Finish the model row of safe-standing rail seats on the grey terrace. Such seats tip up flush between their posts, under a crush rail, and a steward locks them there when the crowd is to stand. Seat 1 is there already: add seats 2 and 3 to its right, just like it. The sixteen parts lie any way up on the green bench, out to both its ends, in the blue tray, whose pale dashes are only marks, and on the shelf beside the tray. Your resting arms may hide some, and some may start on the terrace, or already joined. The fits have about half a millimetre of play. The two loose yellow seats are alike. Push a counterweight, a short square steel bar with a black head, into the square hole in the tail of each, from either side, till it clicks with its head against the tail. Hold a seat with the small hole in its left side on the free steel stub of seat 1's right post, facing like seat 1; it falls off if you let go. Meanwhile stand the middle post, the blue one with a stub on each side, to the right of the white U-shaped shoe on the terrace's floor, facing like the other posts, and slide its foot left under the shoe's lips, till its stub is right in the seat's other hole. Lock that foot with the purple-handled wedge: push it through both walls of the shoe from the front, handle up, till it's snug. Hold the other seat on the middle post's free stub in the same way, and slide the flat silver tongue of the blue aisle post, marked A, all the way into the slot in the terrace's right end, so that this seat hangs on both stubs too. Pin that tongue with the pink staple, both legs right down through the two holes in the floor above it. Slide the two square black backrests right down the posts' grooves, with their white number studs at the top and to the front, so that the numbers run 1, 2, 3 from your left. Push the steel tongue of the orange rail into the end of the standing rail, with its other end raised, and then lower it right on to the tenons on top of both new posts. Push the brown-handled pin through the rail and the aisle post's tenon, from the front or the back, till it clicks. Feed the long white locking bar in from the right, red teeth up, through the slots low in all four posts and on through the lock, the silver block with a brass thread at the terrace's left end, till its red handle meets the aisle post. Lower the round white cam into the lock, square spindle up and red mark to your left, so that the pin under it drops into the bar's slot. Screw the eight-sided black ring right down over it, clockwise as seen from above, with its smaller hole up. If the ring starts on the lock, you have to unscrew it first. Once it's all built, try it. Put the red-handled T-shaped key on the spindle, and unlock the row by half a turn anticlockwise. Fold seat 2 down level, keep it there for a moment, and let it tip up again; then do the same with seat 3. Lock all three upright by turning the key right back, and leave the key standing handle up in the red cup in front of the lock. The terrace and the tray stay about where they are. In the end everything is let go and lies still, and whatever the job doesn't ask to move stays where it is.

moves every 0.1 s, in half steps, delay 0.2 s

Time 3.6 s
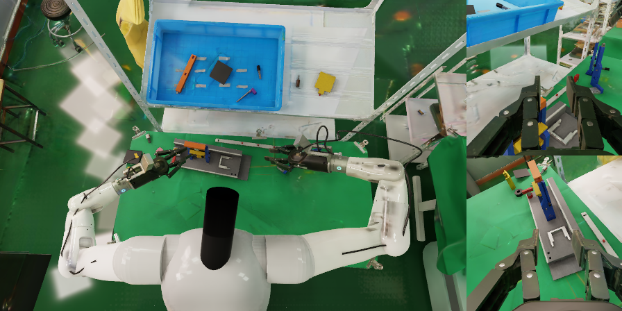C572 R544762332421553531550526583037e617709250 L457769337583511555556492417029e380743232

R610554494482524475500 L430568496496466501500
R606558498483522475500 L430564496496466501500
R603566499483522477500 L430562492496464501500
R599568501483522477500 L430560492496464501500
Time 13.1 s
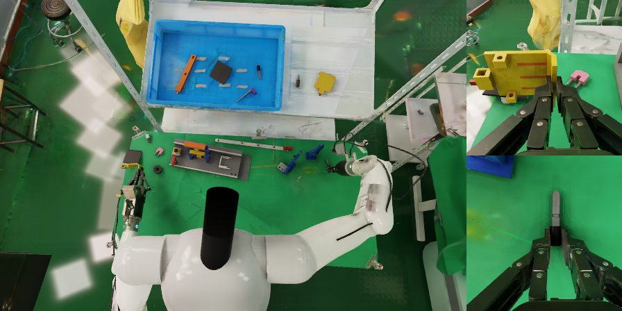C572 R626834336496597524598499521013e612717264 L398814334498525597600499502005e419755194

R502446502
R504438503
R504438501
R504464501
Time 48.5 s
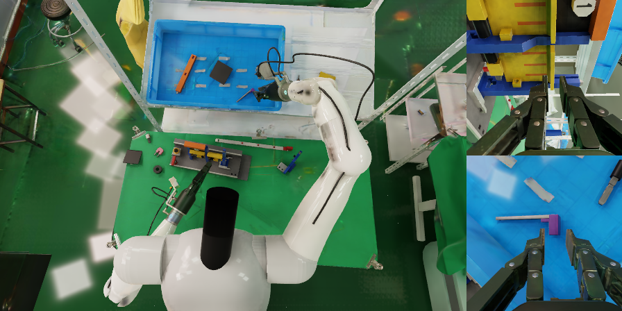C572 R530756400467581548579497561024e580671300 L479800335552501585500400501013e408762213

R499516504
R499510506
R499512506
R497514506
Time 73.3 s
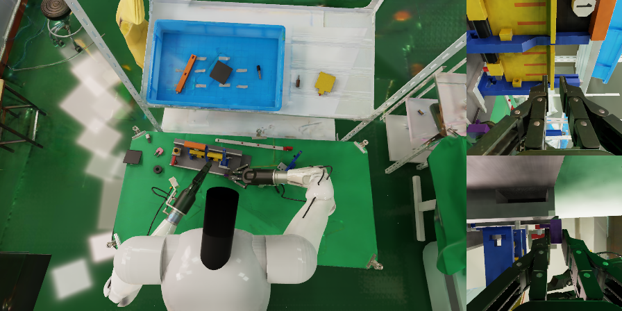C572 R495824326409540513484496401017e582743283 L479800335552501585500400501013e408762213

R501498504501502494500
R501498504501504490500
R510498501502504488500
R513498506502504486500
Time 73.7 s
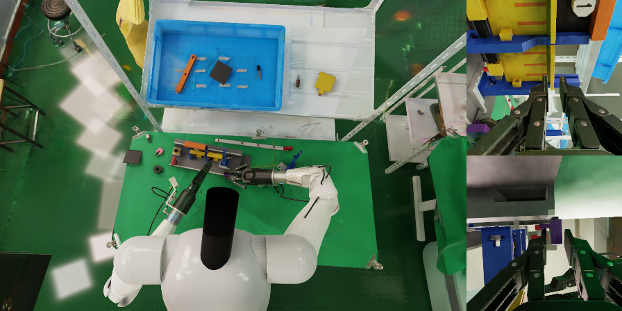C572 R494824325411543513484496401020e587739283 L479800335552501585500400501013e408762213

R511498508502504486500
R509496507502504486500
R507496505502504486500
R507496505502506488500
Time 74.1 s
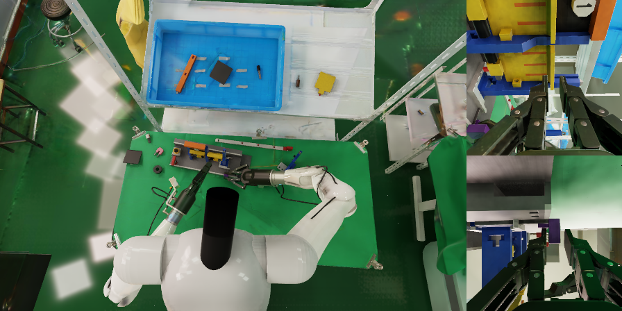C572 R495824325415550515482498402020e595731282 L479800335552501585500400501013e408762213

R507496505501504494500
R505496505
R505494507
R503494505
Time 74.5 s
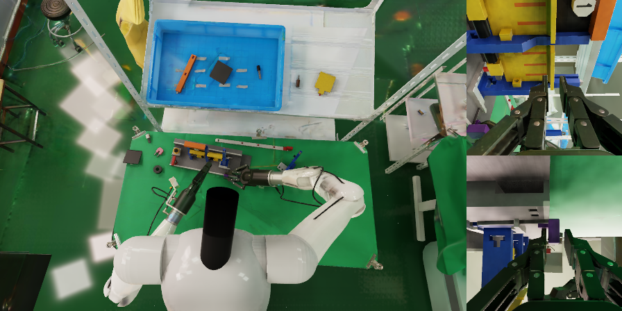C572 R496824325418555517480500402020e599726281 L479800335552501585500400501013e408762213

R501496504
R502496502
hold
hold
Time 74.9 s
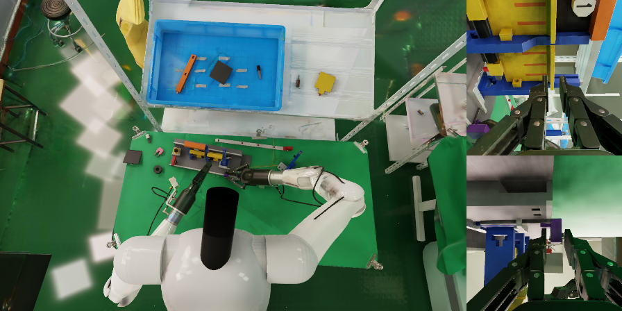C572 R496824326418555517480500402020e599725281 L479800335552501585500400501013e408762213

hold
hold
R501500506
R502500510
R502500514
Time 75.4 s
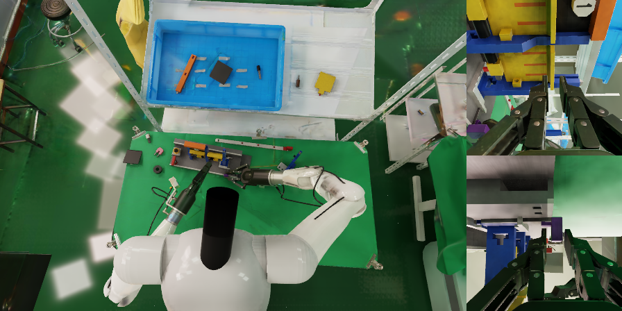C572 R497824326418555517479500402020e599725282 L479800335552501585500400501013e408762213

R500498514
R500498514
R500498514
R500500514
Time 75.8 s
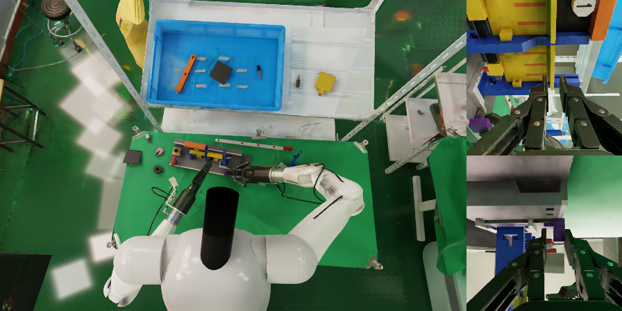C572 R497824329418555517479500402020e597725283 L479800335552501585500400501013e408762213

R500500514
R498498512
R500498512
R500498512
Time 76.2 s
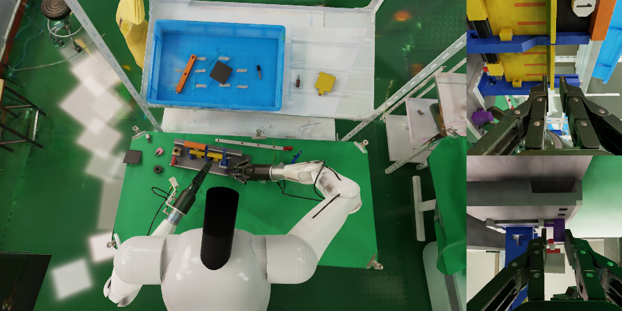C572 R498824331418555517480500402020e596726284 L479800335552501585500400501013e408762213

R500498510
R500498510
R500498510
R500498510
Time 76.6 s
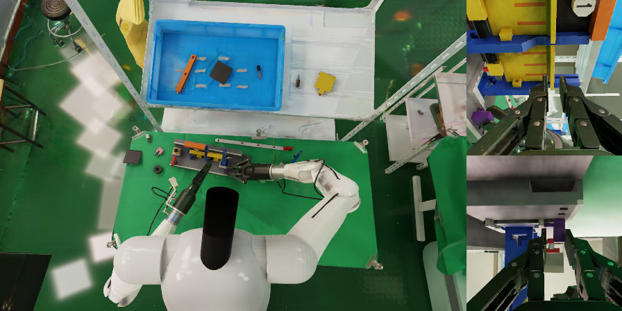C572 R498824331418555516480499402020e596726285 L479800335552501585500400501013e408762213

R500498510
R500498510
R501500508502502498495
R512486498502502498540
R526470488500502500540
R539462480500500500540
R542460478500498500539
R542456504507488491528
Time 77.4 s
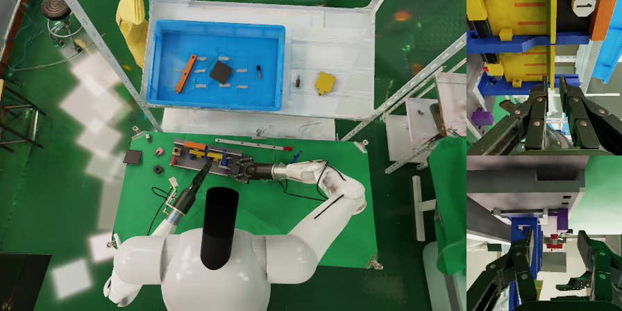C572 R502819331419555518479501402061e599720283 L479800335552501585500400501013e408762213

R539458526517480482515
R530458541523476479500
R524468532521474479500
R524470530519474479500
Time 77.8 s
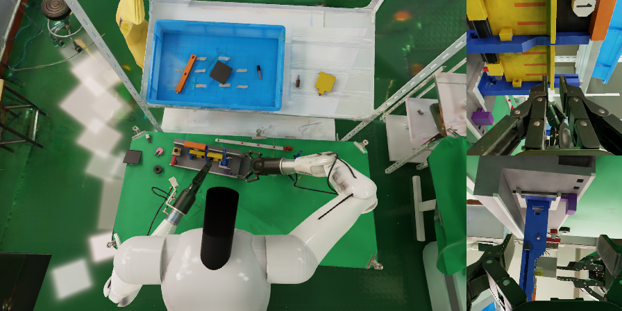C572 R509811335422560516487510401089e602711284 L479800335552501585500400501013e408762213

R530472531520474477500
R544470533520476475500
R553466534520478475500
R570462533520482473500
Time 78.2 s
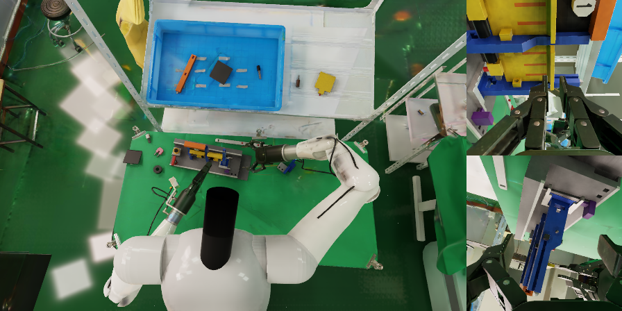C572 R515804343430570513507526404089e600700289 L479800335552501585500400501013e408762213

R578458530521484471500
R587452527521484471500
R593448526521484471500
R596446521521484471500
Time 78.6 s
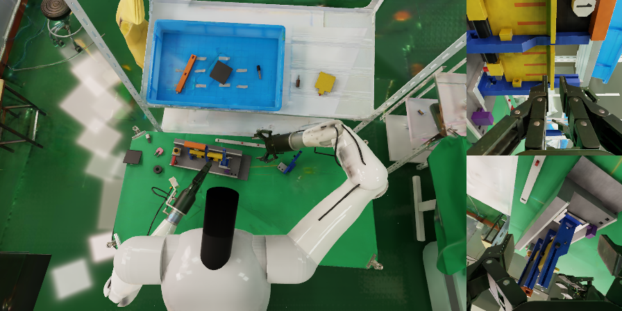C572 R532793353445581518527538412089e599685289 L479800335552501585500400501013e408762213

R592446518519484470500
R589448515519484470500
R584446517519482470500e506462473
R580448518517482470500
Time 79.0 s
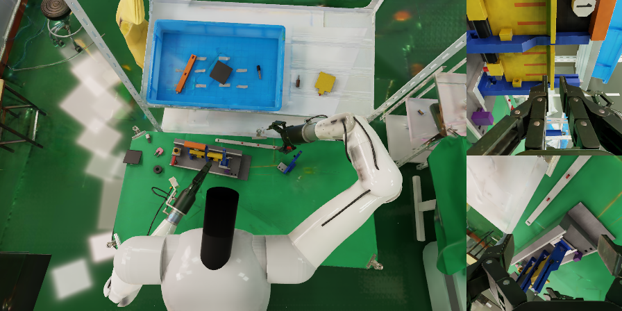C572 R549783358458587525543543421089e600675285 L479800335552501585500400501013e408762213

R575448523515482470500
R568450530513480470500
R565450536513482468500
R560448545513484468500
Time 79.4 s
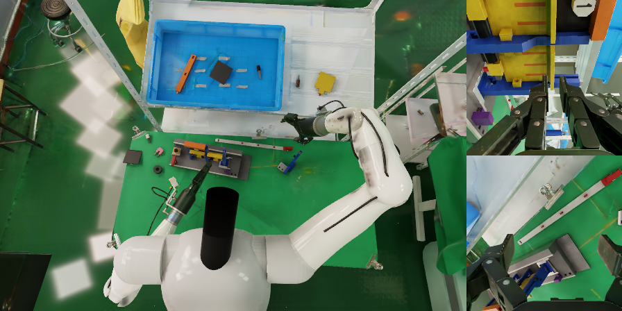C572 R566770365475591533564541435089e599666282 L479800335552501585500400501013e408762213

R557446553511482467500
R553446563511484467500
R548444570513486466500
R545446578515488466500
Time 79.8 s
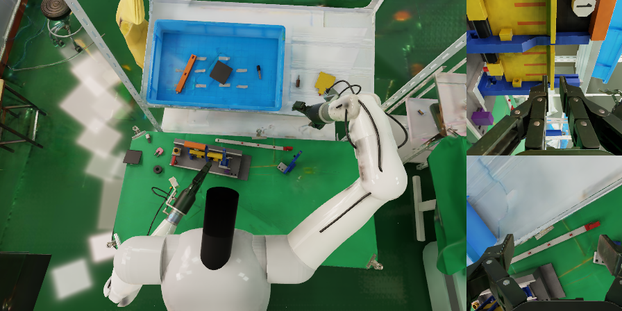C572 R576759375490591539577532445089e593660284 L479800335552501585500400501013e408762213

R546448586515490468500
R556464585513492468500
R564482584513492468500
R568508561510492473500e494530523
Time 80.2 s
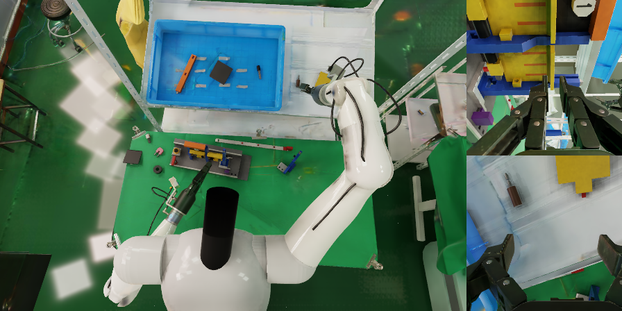C572 R587746395509586551588517456089e583658291 L479800335552501585500400501013e408762213

R567526538505494479500
R554530518502496486500
R538522514501498490500
R524514504
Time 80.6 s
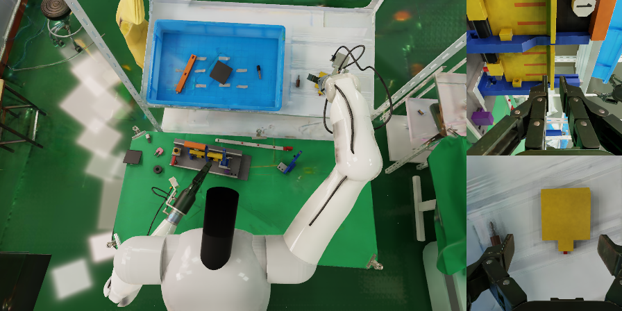C572 R599748405519580557592506461089e581662295 L479800335552501585500400501013e408762213

R511510496
R505506495
R505508495
R505506495
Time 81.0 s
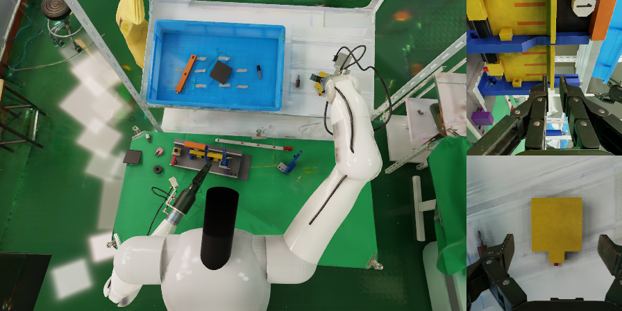C572 R602749407520579558592504461089e582663295 L479800335552501585500400501013e408762213

R505506495
R503506494
R503506496
hold
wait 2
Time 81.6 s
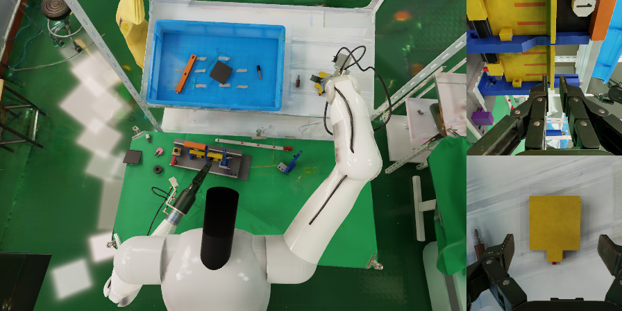C572 R602750406521579557592504461089e582663295 L479800335552501585500400501013e408762213

hold
R501516506504500499500
R504532511507500497500
R504536511
R502530510
R500524510
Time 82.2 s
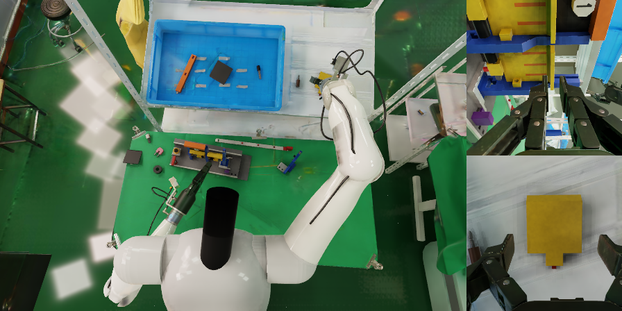C572 R603755407522578559592503461089e583665295 L479800335552501585500400501013e408762213

R499512506
R499510506
R499510508
R499514506
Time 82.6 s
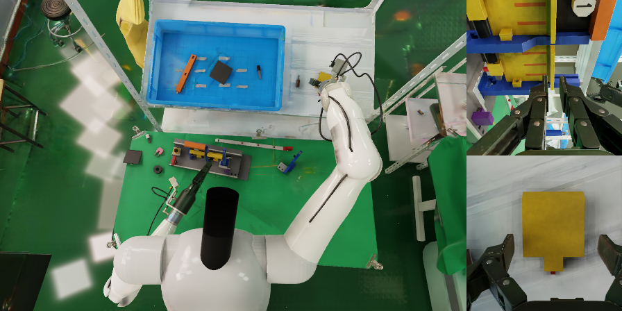C572 R603758409522578559592504461089e583667296 L479800335552501585500400501013e408762213

R497512508
R497512508
R497510508
R495504505
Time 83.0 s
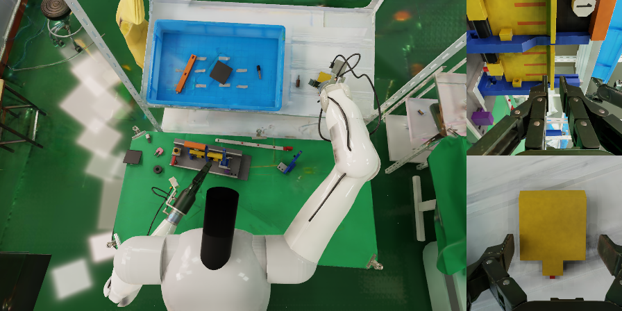C572 R604761409522578559592503461089e583669297 L479800335552501585500400501013e408762213

R493500503
R493498503
R495498503
R495498503
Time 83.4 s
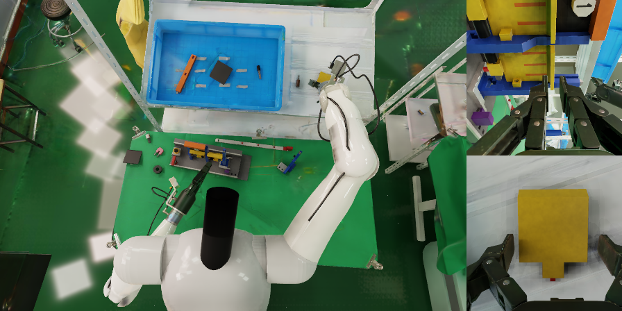C572 R604762410522578559592503461089e583669298 L479800335552501585500400501013e408762213

R495498503
R495498503
hold
hold
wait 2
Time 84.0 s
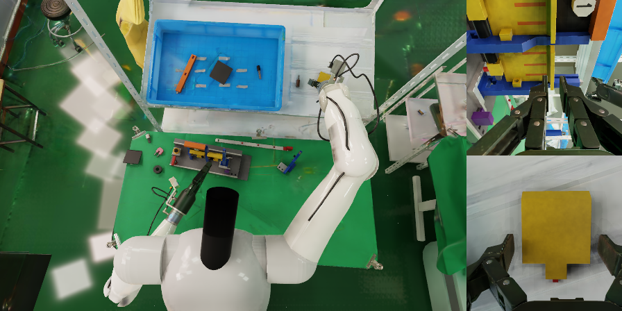C572 R603762410522577559592503461089e583669298 L479800335552501585500400501013e408762213

R500502500502500500460
R500502500502500500460
R504498499500500500460
R503500496500500500460
R502500500500502500460
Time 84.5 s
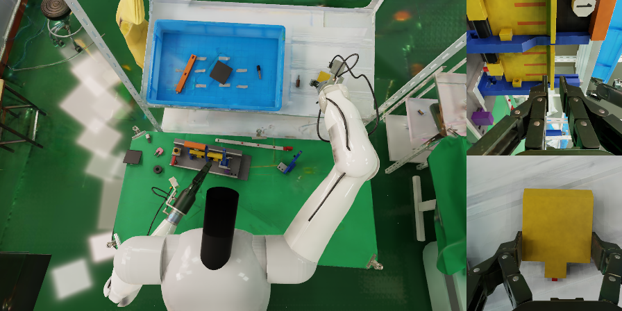C572 R603762410522577560592504462069e583669297 L479800335552501585500400501013e408762213

R502498500500500500460
hold
hold
R500494498
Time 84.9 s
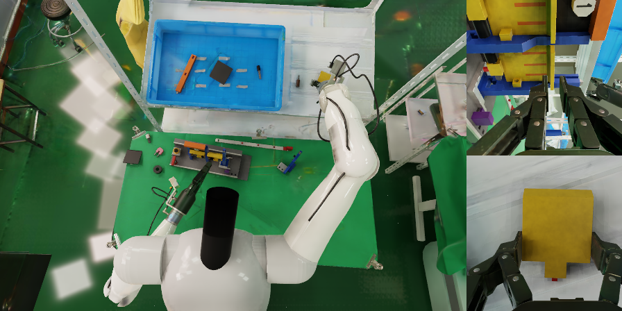C572 R603762410522577560592504462069e583669297 L479800335552501585500400501013e408762213

R501490496
R499468492
R500448488
R500438490
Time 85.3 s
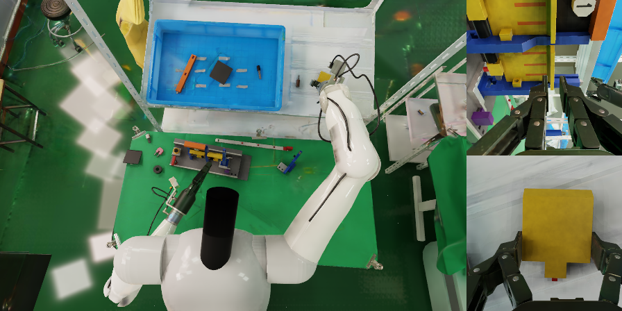C572 R603760409522578559592504461069e584667296 L479800335552501585500400501013e408762213

R498440490
R499464494
R498486500
hold
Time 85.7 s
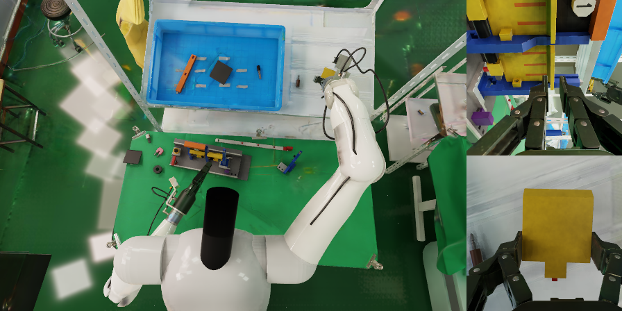C572 R603749407522577560592504461069e584663294 L479800335552501585500400501013e408762213

hold
hold
R467496479498498516490 L497494493505504505512
R434494458495496532490 L494490489511508510511
R427488447496494538490 L494488487514510512508
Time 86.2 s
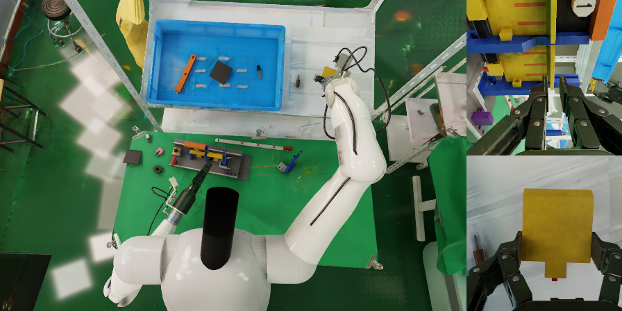C572 R602749406520578559592506462069e584662293 L479800335552501585501400500015e408762213

R430490443494494538490 L496486487515510510500
R432488441494496540490 L494486487515510510500
R432484441496496540490 L494486487514508512500
R434482442496494538490 L494488485514508512500
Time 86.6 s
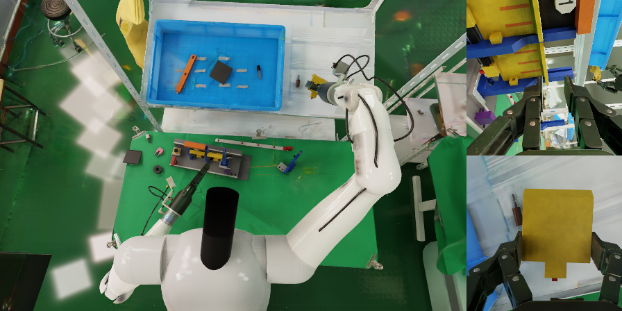C572 R585747394493583556589531465069e593663285 L477797332558496581508401490024e404761216

R432482441496492538490 L492488487514510512500
R430478441496492538490 L492488489514510512500
R432478439494492538490 L496486487515510510500
R430478439494492538490 L496488485515510510500
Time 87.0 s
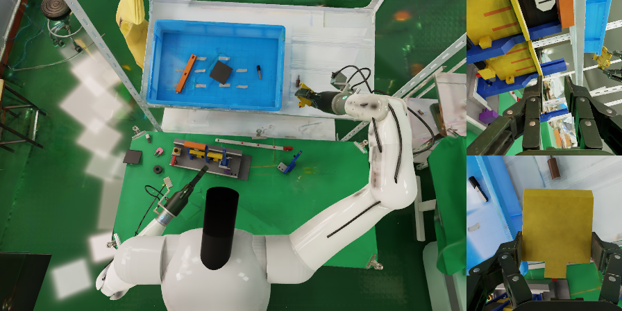C572 R571743382469579553579552469069e602666278 L476795329564494577516404479024e401760219

R432480439494492538490 L496488485516510513500
R429482435494488538490 L496488485514510512500
R427484434492488537490 L496488487515510510500
R427494434489488535490 L492488487515510510500
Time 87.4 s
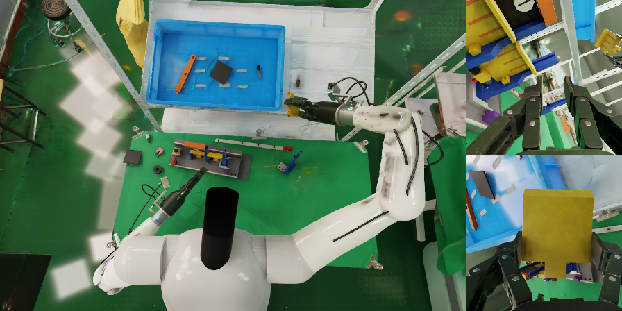C572 R556739369445569546565571472069e607673273 L475793327569491572522408468024e399760223

R425500432489486535490 L492488485515510510500
R423512432487486534490 L492488485514510512500
R421522434483486532490 L492488485514510512500
R417534433481484530490 L492488485515510510500
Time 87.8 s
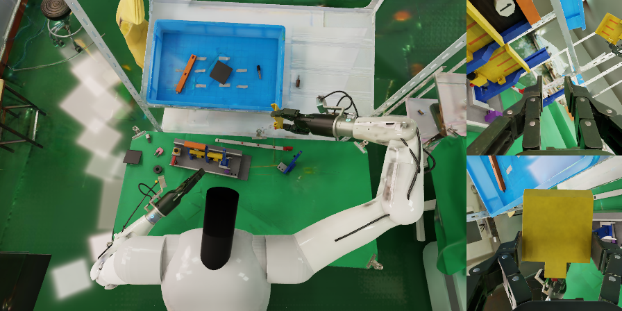C572 R542738357427558537551581472069e610680271 L473791324574490567526413458024e396759227

R417540435481484530490 L494488483515510510500
R417548435479486529490 L496486483515510510500
R416550439480488527490 L496486483515510510500
R418552439480490527490 L498488484515510510500
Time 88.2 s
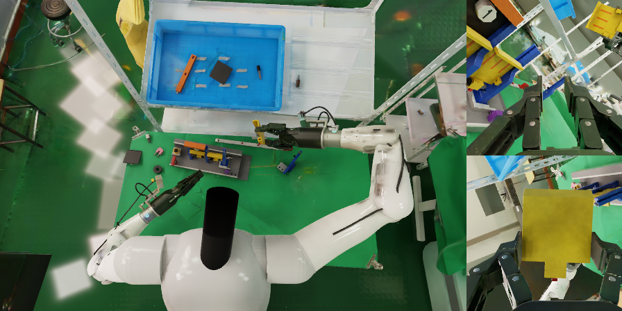C572 R525746344413544521536587465069e610690274 L472788321579489560529420448024e394758231

R418552439480490527490 L502488484515510510500
R418552439482492528490 L504488484515510510500
R418550439482494528490 L505488482515510510500
R420548437482498528490 L502488484515510510500
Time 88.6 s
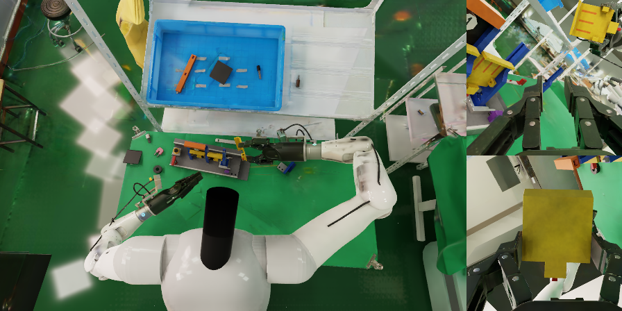C572 R508756331405529509522587456069e608703278 L471786318584489554531428438024e391756234

R419544435481498530490 L500488484515510510500
R430538441484500526490 L500488486513510510500
R439530446487500520490 L500490488509508507500
R457520463490502515490 L499492492507506505500
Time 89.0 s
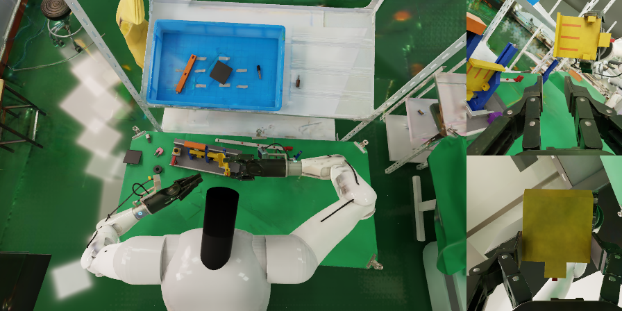C572 R491767317400508505504584445069e603721279 L472783315588491546531438428024e389754237

R468512473492500511490e486542486 L501494492505504505500
R485504490 L501498496
R495502495 Le495494507
Le497496510
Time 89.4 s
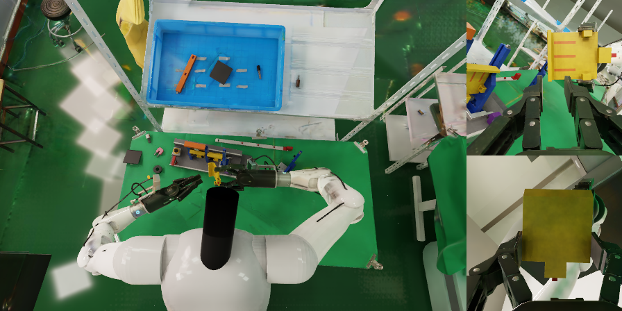C572 R484770311400501505498581441069e599730277 L472781313590491543531442425024e387752238

hold
hold
hold
hold
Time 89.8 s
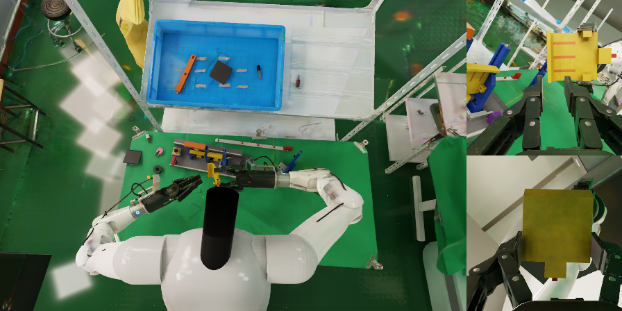C572 R484770311400501505498581441069e599731276 L472781313590492543531442425024e386752238

hold
hold
hold
L511500510500498502500
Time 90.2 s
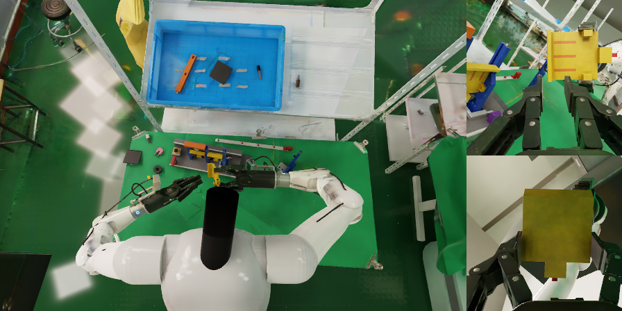C572 R484770311400501505497581441069e599731276 L472782313590492543531442425024e386752238

L524502518498496502500
L519500511
L515500508
L519498511
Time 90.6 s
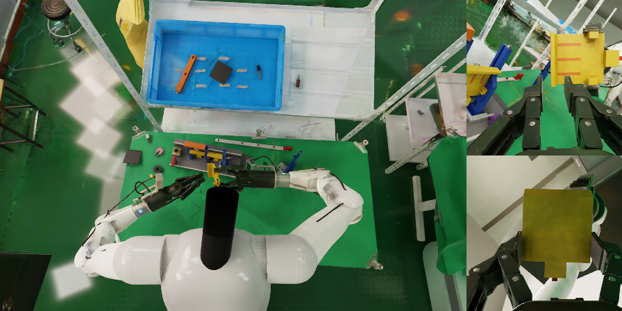C572 R484770311400501505497581441069e599731276 L475782315589493545533442426024e386751237

L521498509
L516498504
L514498502
L516498502e497496495
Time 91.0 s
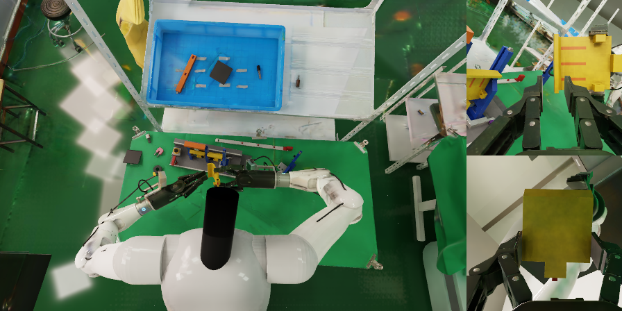C572 R484770311400501505497581441069e599731276 L477782318589493545533442426024e386751237

L518498503
L515496506
L515496508
L512496504
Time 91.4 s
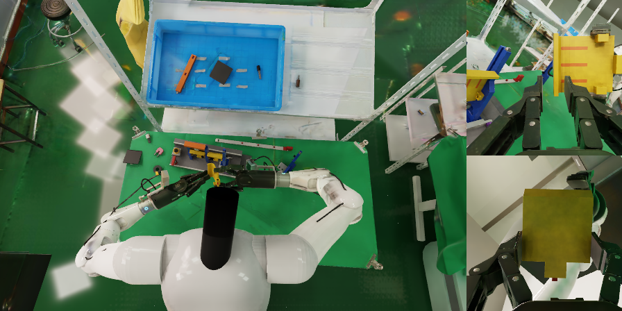C572 R484770311400501505497581441069e599731276 L480782318589493545533441426024e386752237

L506498499
L505498497
L505498497
L505498497
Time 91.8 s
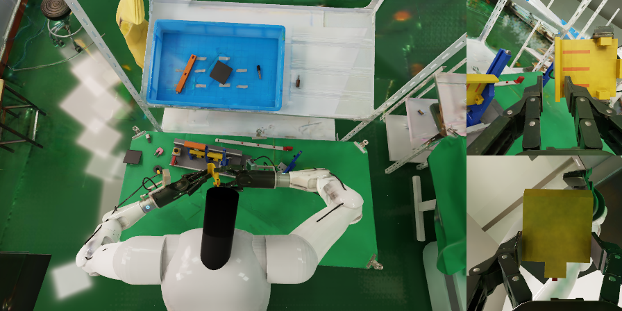C572 R484770311400501505497581441069e599731276 L481782320589493545533442426024e387752238

hold
hold
L502500498500500500475
L502500498500500502475
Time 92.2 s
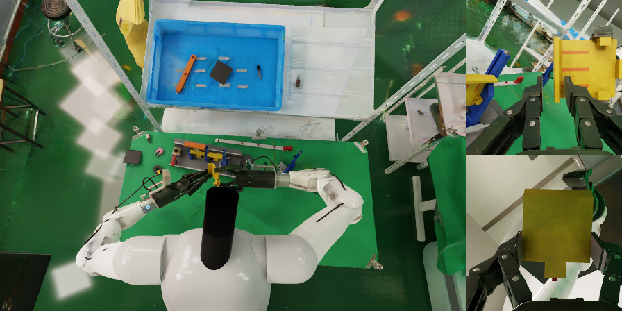C572 R484770311400501505497581441069e599731276 L481781319589493545533441426024e386752237

L500500500500500502486
hold
hold
hold
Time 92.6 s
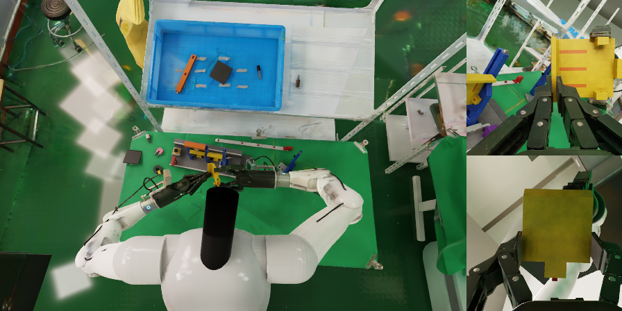C572 R484770311400501505498580441069e599731276 L482781319589493545533441426005e386751237

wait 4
R502500500500500498514
R502500500500500498513
R502500500500500500511
hold
